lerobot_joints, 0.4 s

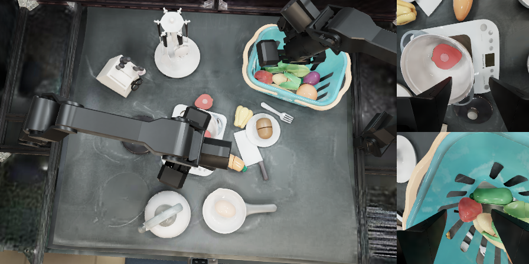R joints -42 88 66 -48 -8 40, 199 -183 108, 11 35 -93, 22 -92 -32, 59. L joints -7 122 112 -79 -9 12, -42 47 110, 15 -6 -99, -92 36 -16, 48. Camera -169 13 908, 21 1 -98, 3 -100 0
{"right_j1.pos": -42.4, "right_j2.pos": 87.9, "right_j3.pos": 66.2, "right_j4.pos": -48.3, "right_j5.pos": -8.1, "right_j6.pos": 39.9, "right_grip.pos": 68, "left_j1.pos": -6.6, "left_j2.pos": 121.5, "left_j3.pos": 112.0, "left_j4.pos": -78.7, "left_j5.pos": -8.6, "left_j6.pos": 12.3, "left_grip.pos": 56}

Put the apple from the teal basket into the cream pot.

{"right_j1.pos": -42.4, "right_j2.pos": 87.9, "right_j3.pos": 66.2, "right_j4.pos": -48.3, "right_j5.pos": -8.1, "right_j6.pos": 39.9, "right_grip.pos": 68, "left_j1.pos": -6.0, "left_j2.pos": 116.8, "left_j3.pos": 105.9, "left_j4.pos": -75.9, "left_j5.pos": -8.6, "left_j6.pos": 7.7, "left_grip.pos": 56}
